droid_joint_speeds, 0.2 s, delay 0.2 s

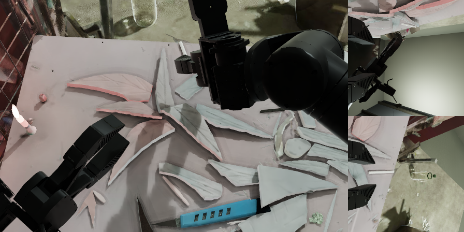R joints -63 -17 66 -75 -94 45 -47, 613 33 80, 57 21 -80, 36 -93 1, 43. L joints 31 27 6 -126 115 22 0, 415 152 165, 81 -59 -2, 2 1 100, 61. Camera 156 46 777, 43 3 -90, 7 -100 0

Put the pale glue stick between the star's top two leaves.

[0.00, -0.01, 0.00, -0.02, 0.00, 0.00, 0.00, 0.58, 0.00, 0.00, 0.00, 0.00, 0.00, 0.00, 0.00, 0.42]
